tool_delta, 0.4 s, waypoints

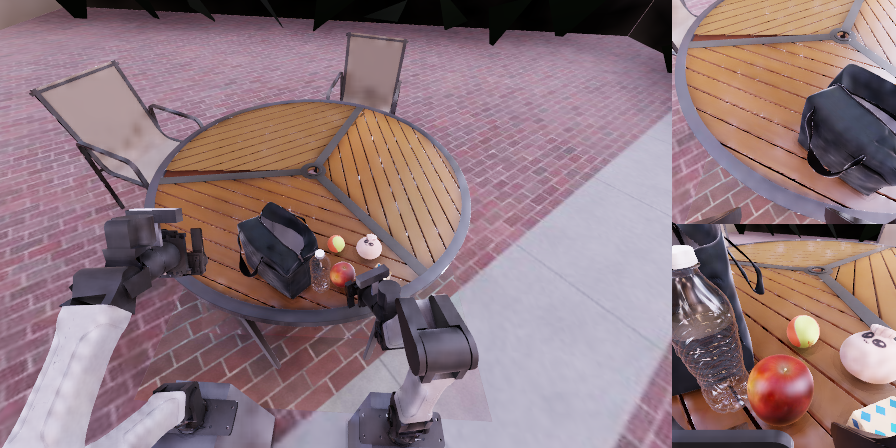R 92 801 418, -42 32 85, 89 0 45, 74. L -333 568 351, -4 63 77, 100 0 5, 74. Camera 883, 3 76 64, 100 -3 0

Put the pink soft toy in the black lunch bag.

R493496500502497500500 L492499503500497500500
